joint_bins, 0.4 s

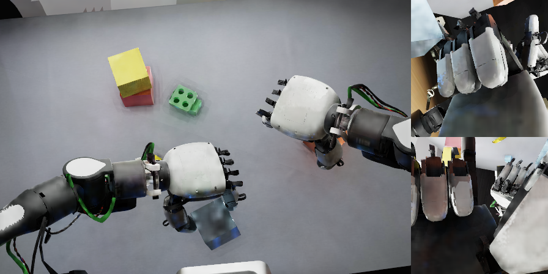R joints -26 -39 48 -93 15 14, 372 -159 130, -33 30 -90, -70 -71 3, 89, tips 34 133 70, 39 16 79, 26 76 4, 40 74 -8, 53 73 -26. L joints 33 -67 57 69 -33 -4, 265 1 94, -78 -34 -53, 35 -93 9, 56, tips 35 -114 73, 35 -33 76, 20 -73 12, 33 -72 -2, 47 -71 -15. Camera 162 22 974, 26 -3 -96, -11 -99 0

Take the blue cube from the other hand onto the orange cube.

130 127 103 137 61 156 250 128 128 128 128 128 128 128 128 128 128 128 128 128 128 128 132 128 144 77 123 129 103 128 128 128 128 128 128 128 128 128 128 128 128 128 128 128
